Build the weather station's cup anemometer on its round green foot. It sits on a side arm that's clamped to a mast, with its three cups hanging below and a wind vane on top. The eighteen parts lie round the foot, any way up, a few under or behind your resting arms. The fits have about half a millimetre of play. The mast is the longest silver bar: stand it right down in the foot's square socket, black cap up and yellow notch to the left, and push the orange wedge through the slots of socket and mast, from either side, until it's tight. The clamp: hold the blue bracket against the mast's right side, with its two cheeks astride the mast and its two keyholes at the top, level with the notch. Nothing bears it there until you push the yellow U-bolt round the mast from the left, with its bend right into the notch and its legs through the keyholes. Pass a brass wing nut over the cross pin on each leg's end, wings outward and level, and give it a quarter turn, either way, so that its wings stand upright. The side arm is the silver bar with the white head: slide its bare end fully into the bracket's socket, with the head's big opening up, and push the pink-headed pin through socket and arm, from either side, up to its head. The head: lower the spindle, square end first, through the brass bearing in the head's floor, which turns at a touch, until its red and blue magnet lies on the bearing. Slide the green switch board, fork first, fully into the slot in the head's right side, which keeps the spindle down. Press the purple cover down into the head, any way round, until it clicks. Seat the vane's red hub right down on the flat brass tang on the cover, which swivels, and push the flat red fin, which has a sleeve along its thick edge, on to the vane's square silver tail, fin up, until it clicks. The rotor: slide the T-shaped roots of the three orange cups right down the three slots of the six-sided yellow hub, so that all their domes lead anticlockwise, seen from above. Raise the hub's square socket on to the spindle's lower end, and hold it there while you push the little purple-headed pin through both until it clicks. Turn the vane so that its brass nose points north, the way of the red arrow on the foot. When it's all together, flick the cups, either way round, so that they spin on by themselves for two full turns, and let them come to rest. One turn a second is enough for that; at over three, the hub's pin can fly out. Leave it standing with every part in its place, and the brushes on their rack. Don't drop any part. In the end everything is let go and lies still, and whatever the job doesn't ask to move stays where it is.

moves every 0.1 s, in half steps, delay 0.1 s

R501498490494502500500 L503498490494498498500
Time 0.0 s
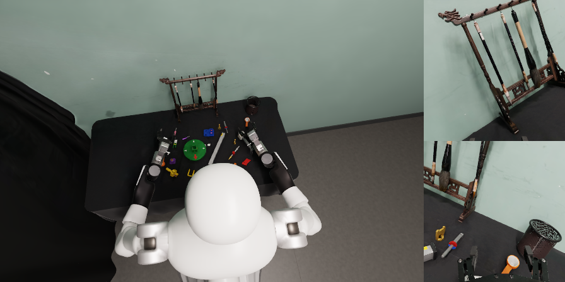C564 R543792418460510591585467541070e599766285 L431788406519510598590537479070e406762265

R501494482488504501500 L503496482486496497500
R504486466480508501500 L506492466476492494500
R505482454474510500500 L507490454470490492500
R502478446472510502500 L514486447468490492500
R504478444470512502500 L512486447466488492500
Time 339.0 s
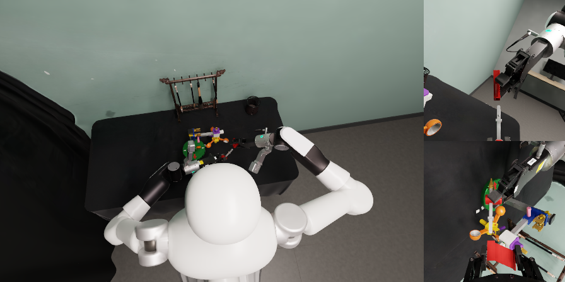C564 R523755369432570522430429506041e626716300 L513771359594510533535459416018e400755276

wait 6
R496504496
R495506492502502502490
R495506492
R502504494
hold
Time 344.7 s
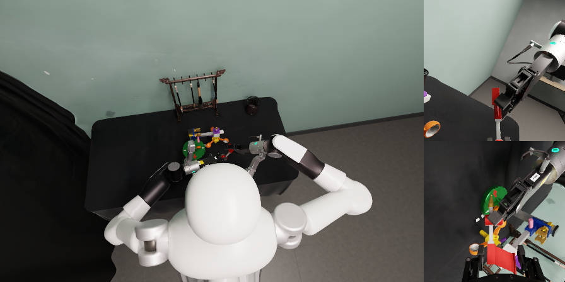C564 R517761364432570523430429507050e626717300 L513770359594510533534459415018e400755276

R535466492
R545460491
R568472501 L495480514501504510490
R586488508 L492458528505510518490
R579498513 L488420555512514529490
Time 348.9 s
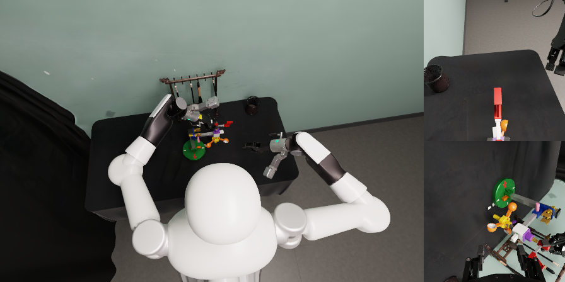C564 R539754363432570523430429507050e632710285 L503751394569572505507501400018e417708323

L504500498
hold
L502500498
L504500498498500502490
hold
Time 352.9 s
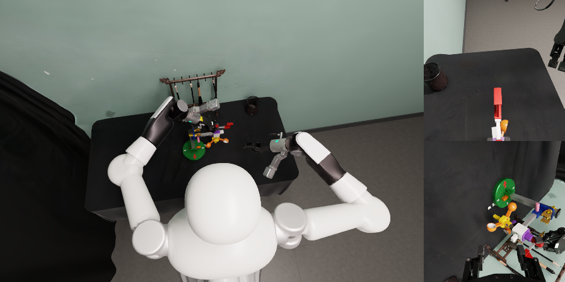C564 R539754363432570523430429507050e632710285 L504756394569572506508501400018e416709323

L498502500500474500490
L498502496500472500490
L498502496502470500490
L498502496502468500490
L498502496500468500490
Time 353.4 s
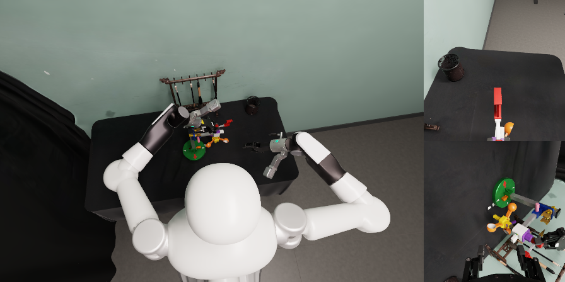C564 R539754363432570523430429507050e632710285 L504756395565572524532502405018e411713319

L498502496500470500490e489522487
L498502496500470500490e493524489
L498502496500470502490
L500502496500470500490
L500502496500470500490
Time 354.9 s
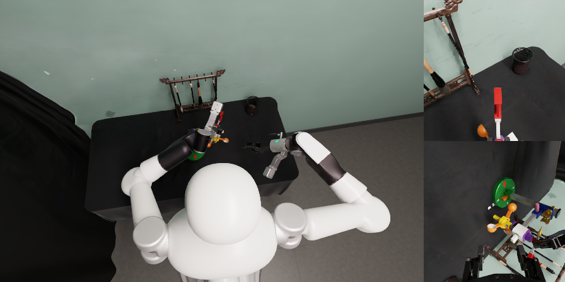C564 R539754363432570523430429507050e632710285 L503755396523571567593503465018e420730319

L500502498500472502490
L500502498500470502490
L500502498500470502490e513368539
L496498500502472506490
L496498498502472506490
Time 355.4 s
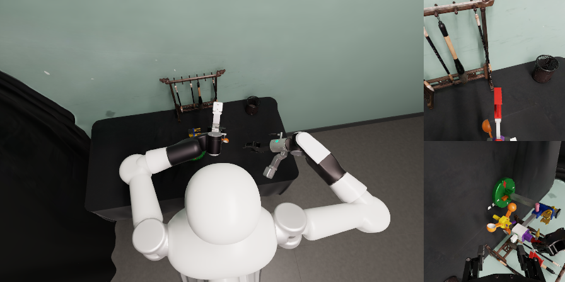C564 R539754363432570523430429507050e632710285 L502756396503571571600502493018e426713326

L498500498502474504490e551406514
L496500498502476506490
L498500498500482504490
L498500498500488504490
hold
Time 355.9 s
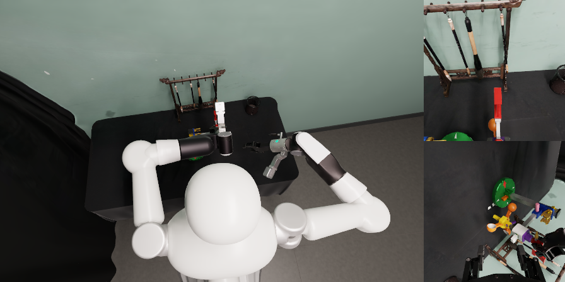C564 R539754363432570523430429507050e632710285 L502755396487570570599503515018e436694329

L498502496
L498502496
L498502496
L498502496
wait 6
L501488488500504500514
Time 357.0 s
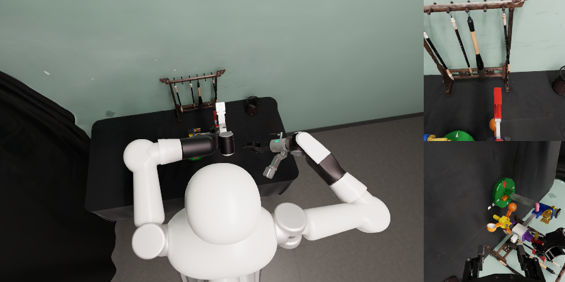C564 R539754363432570523430429507050e632710285 L502755396485570570599504516018e437692328

L504476474500506500513
L500460468502518496511
L496446470509526493500
R495514520503504510460 L475456478515530481500
R489530541507512519460 L467468486518536471500
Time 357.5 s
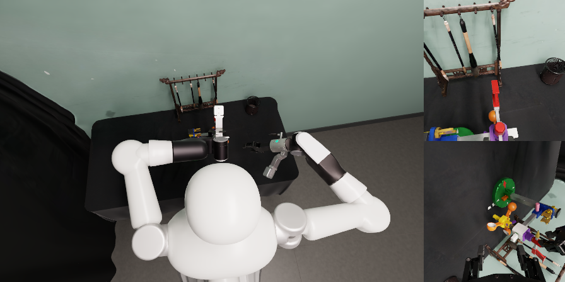C564 R538754364431568524431428507044e632710285 L502750388499569572600501501030e427688324

R486560559506520528461 L445478490520538469500e339538421
R479572573508524535481 L437480488524540470500e341550397
R481584577508526537495 L425484483526542474500
R477582577507524539500 L417482482527544480500
R477584575507524539500 L403480481527544492500
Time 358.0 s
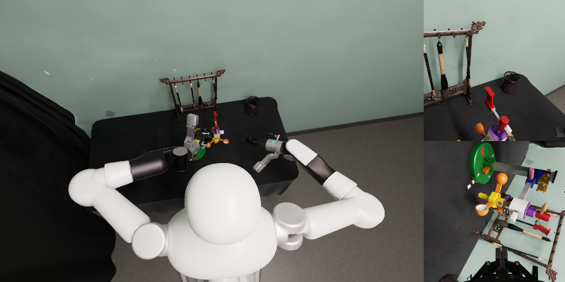C564 R534767383422542546457410509000e629717290 L491744383546548575589481458030e392695302

R477582577508526537500 L393478481526544502500
R475582574508524537500 L383472482517538519500
R473580574508524537500 L375470481508532535500
R478564555506518526500 L387458486493522538500
R482546533503510518500 L395460489481510541500
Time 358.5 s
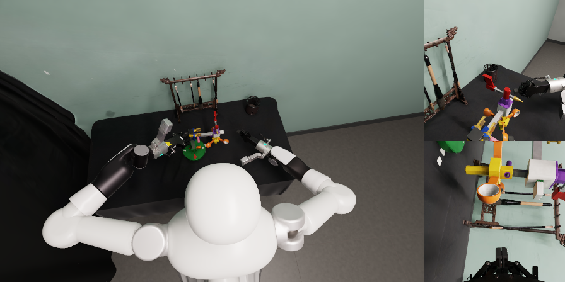C564 R530784404425511566491401506000e618736302 L466741374566550556566495425030e377697274

R493522518501506508500 L432462497488504529500
R496510504 L462468505495498518500
L484484503497500510500
L496486506
L498492506
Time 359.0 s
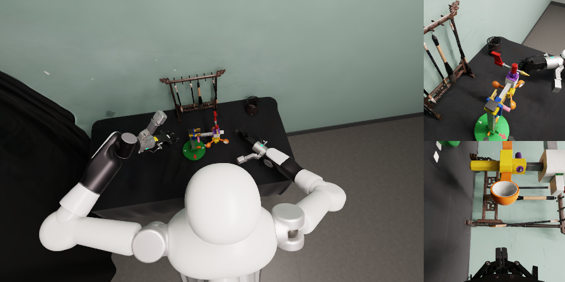C564 R528789407427506569496400505000e613741305 L453737372557567547565499424030e377694272

L500492506
L500492506
L498492506
L498494504
L500496502
hold
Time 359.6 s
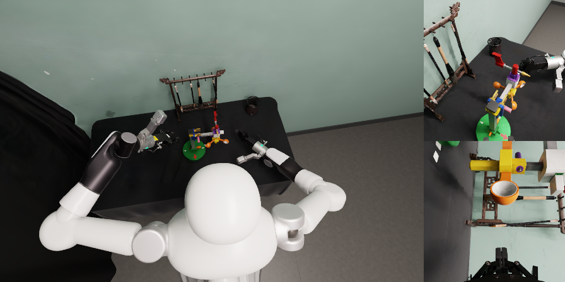C564 R528789407427506569497400505000e613741305 L453736372556567548565500424030e377694272

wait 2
R487482491498494498500
R477464480496488494500
R468438470495482490500
R460424463495478488500
R458422465497478490500
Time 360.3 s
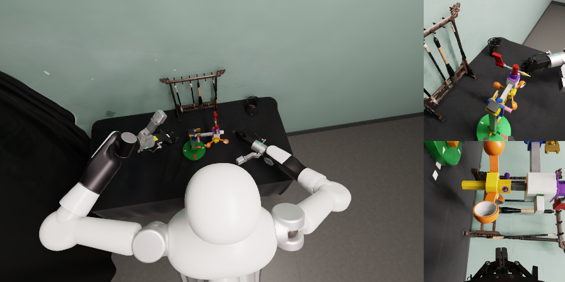C564 R522781402421513560491401509000e616737305 L453736372556567548565500424030e377694272

R462432469497482492500
R473460484498490496500
R484482495
R488500497
R484500497
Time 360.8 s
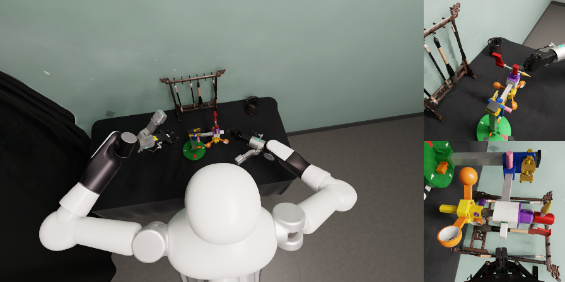C564 R515770397416517552485402510000e619731305 L453736372556567548565500424030e377694272

R484500497
R490500497
R496502498
hold
hold
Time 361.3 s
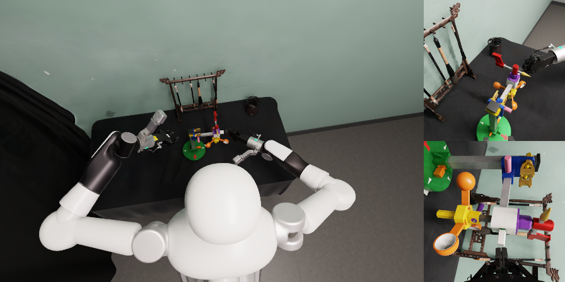C564 R512770396416517552485402510000e618732306 L453736372556567548565500424030e377694272

hold
R498502500
R496502500
R494500500
R492500497
R494500498
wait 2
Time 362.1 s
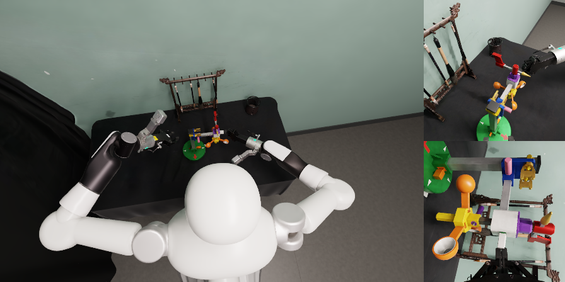C564 R511770396416517552485402510000e617732306 L453736372556567548565500424030e377694272

hold
R498500500
R496500500
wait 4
R502500498
R506500500
R520502503
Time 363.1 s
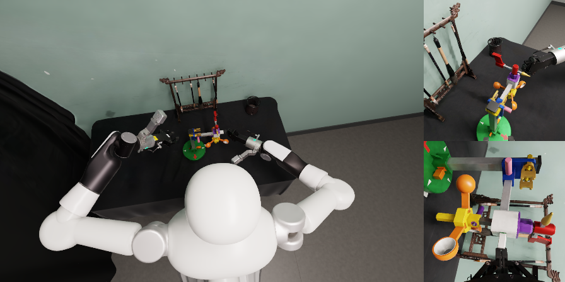C564 R511770396416518552485402510000e617732306 L453736372556567548565500424030e377694272

R536504506
R551528519504512502500
R552548528506520506500
R541556519502518504500
R533550516502516504500
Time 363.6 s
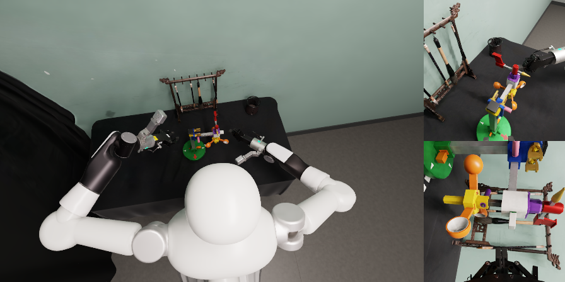C564 R519775399420513558489401507000e618734304 L453736372556567548565500424030e377694272

R531542518502514506500
R527540514500512504500
R523532512502510502500
R517524509502508502500
R515522509500508502500
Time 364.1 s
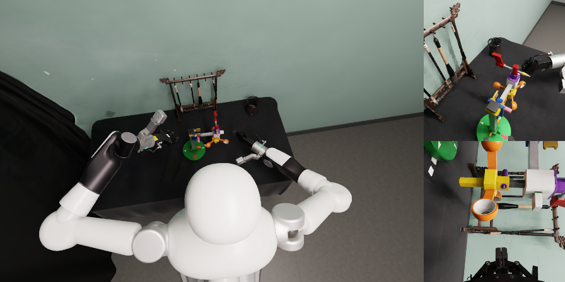C564 R525783403426509566494400506000e616738303 L453736372556567548565500424030e377694272

R514516507500506502500
R514516507500506502500
R514516507500506502500
R514516507500506502500
R514514507
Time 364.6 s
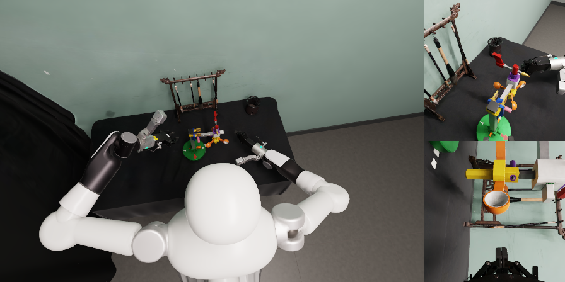C564 R527787404429507570496400506000e615740303 L453736372556567548565500424030e377694272

R510510505
R506504502
R504502500
R504502500
R504502500
R504502500
R504502502
R504502502
hold
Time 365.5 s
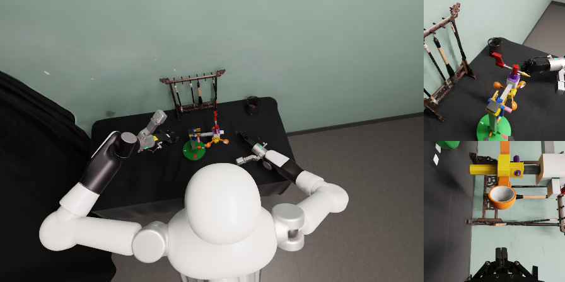C564 R528788405430507571497400506000e615741303 L453736372556567548565500424030e377694272

hold
hold
R440498442502502500500
R380498384
R327500328498496504500
R318496319
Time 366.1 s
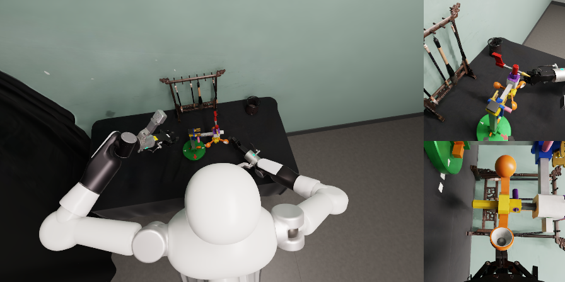C564 R514788391432506573495400504000e613744301 L453736372556567548565500424030e377694272

R333494334496494504500
R357494362496496504500
R423496427e459544489
R468496468e485520487
hold
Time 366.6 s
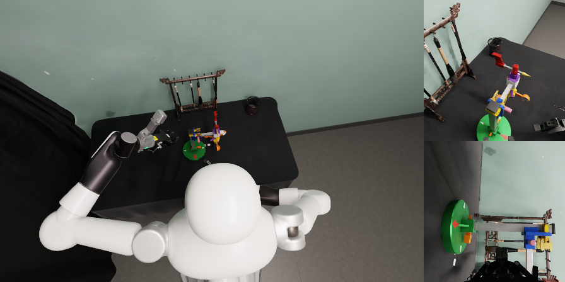C564 R483787360430506571497400505000e603756300 L453736372556567548565500424030e377694272

hold
hold
hold
hold
R509490491500500500540
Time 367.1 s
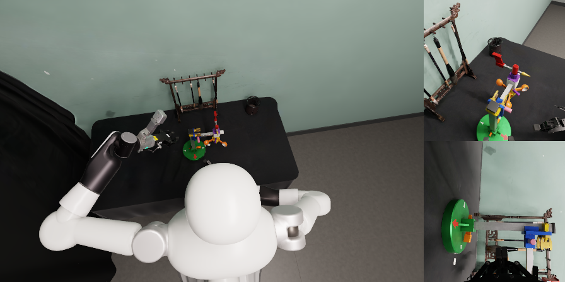C564 R483787360431506572497400506000e603756299 L453736372556567548565500424030e377694272

R517480481500500500540
R528474474500500500540
R532472468500500500531
R530476470500500500518
R524480474498498500509
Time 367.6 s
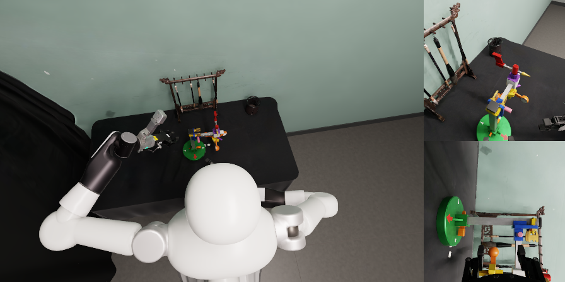C564 R488781355431505572497400505054e609753297 L453736372556567548565500424030e377694272

R513490485
R506498494
R502504496
R500504498
hold
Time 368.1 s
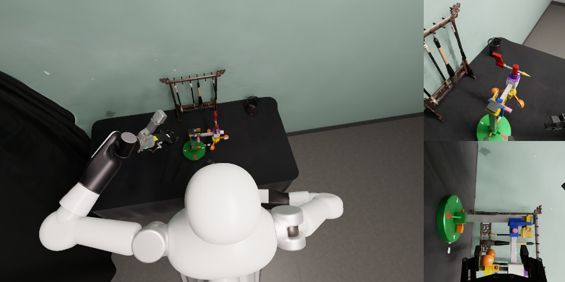C564 R491779353430506571497400506059e612750295 L453736372556567548565500424030e377694272

hold
hold
hold
hold
hold
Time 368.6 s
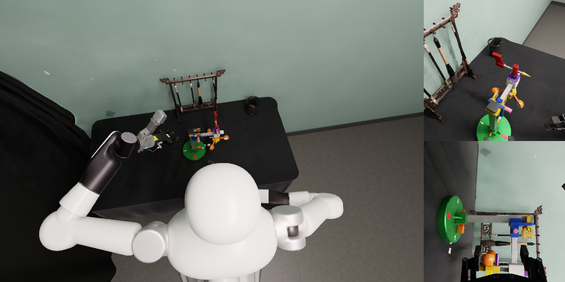C564 R491779353430506571497400506059e612750295 L453736372556567548565500424030e377694272

hold
hold
hold
hold
hold
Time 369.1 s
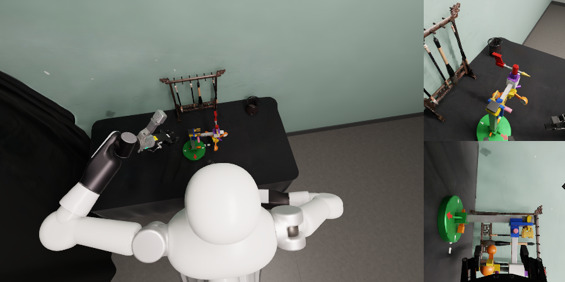C564 R491779353430506571497400506059e612750295 L453736372556567548565500424030e377694272

hold
hold
hold
hold
hold
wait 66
done
